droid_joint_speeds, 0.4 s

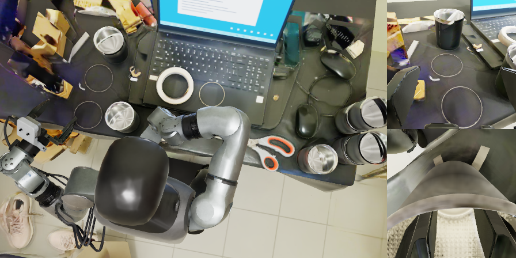R joints -112 -26 97 -26 23 45 55, 181 14 36, -1 0 -100, 53 85 -1, 32. L joints 12 18 78 -41 -23 51 -82, 153 285 135, 90 -33 -28, -33 -94 4, 82. Camera 90 -81 1007, 11 2 -99, 22 -98 0

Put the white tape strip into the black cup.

[-0.06, -0.05, -0.06, -0.04, 0.04, 0.00, 0.06, 0.61, 0.00, 0.00, 0.00, 0.00, 0.00, 0.00, 0.00, 0.00]
